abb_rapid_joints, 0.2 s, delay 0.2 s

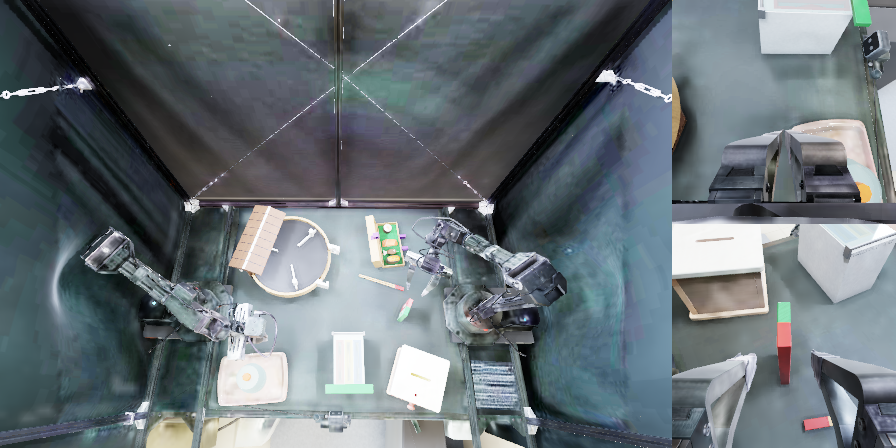R joints -57 -8 45 45 89 -137, 53 -249 154, -74 35 -58, 43 90 -1, 42. L joints -33 -37 52 21 44 -45, -103 215 185, -8 -57 -81, -100 3 8, 0. Camera -221 -1 1245, 42 1 -91, 1 -100 0
T_ROB_R: MoveAbsJ [-57.2,-7.8,45.1,44.6,88.9,-137.3], vmax, fine, tool0;
T_ROB_R: g_MoveTo 41.7;
T_ROB_L: MoveAbsJ [-32.7,-36.8,51.8,20.9,43.9,-44.6], vmax, fine, tool0;
T_ROB_L: g_MoveTo 0.0;

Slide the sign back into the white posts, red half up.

T_ROB_L: MoveAbsJ [-35.5,-37.4,50.8,24.8,48.6,-47.8], vmax, fine, tool0;
